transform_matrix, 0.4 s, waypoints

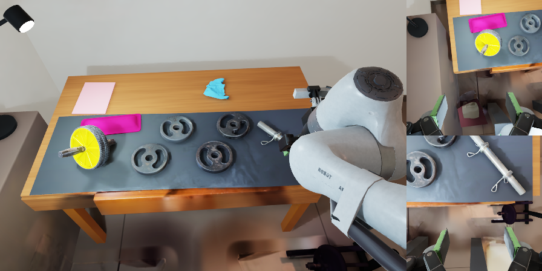R 418 -260 274, 33 -1 -94, 8 -100 3, 82. L 347 512 517, 46 -3 -89, -2 -100 2, 88. Camera -2 -2 859, 63 1 -78, 0 -100 -1
right matrix: 0.940 0.079 0.332 0.418 0.086 -0.996 -0.006 -0.260 0.330 0.034 -0.943 0.274; gripper: 0.082
left matrix: 0.890 -0.017 0.455 0.347 -0.005 -1.000 -0.027 0.512 0.455 0.022 -0.890 0.517; gripper: 0.088

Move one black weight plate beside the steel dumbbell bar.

right matrix: 0.972 0.151 0.178 0.504 0.152 -0.988 0.009 -0.140 0.177 0.019 -0.984 0.172; gripper: 0.083
